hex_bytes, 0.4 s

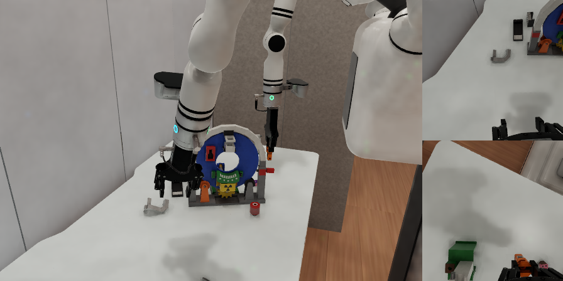R 193 415 993, 1 100 1, 10 1 -100, 22. L -71 334 575, -22 92 33, 96 15 23, 48. Camera 515, 0 37 93, 100 0 0

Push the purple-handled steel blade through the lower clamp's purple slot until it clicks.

71C9005097F87E34DDFFF8008008008008008003B2
